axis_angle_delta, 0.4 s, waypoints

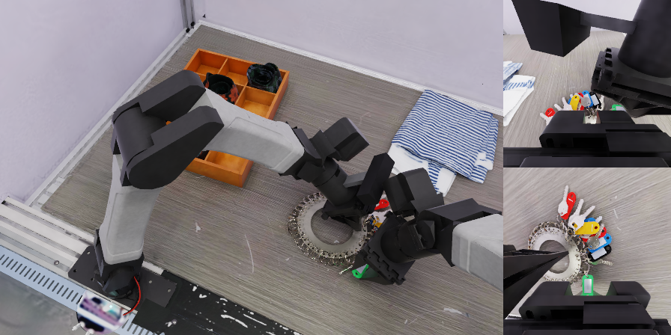R 180 -91 43, 16 22 -96, -30 -92 -26, 18. L 273 -64 29, -6 -79 -61, -100 8 0, 0. Camera -126 -3 719, 53 22 -82, 40 -92 1

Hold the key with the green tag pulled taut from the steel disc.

right position: 0.5 0.3 0.0; rotation: 0.45 -0.81 -0.38 1.3; gripper: 0.0
left position: -0.8 0.5 -2.2; rotation: 0.89 0.23 0.39 10.2
